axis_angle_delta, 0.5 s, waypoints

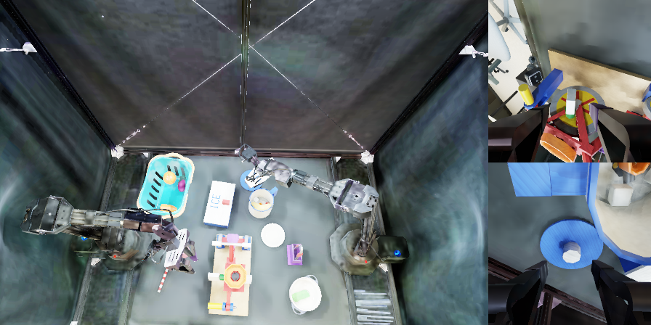R 279 -63 81, 22 18 -96, -65 76 -1, 48. L -94 163 166, -46 -43 -78, 87 -7 -48, 42. Camera -229 5 1247, 44 -1 -90, 2 -100 2

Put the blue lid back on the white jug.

right position: 0.0 0.4 1.6; rotation: 0.90 -0.44 0.00 1.8; gripper: 4.8
left position: -0.8 -0.6 -0.5; rotation: 0.82 0.56 0.12 2.0; gripper: 4.3
